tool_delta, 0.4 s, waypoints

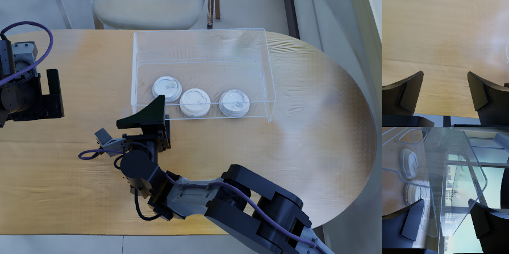R -69 737 400, -3 3 100, -5 -100 3, 87. L -341 715 391, -5 83 56, 100 0 8, 87. Camera 848, 0 90 44, 100 0 0

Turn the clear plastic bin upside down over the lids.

R498510461499498503501 L500500500500500500501
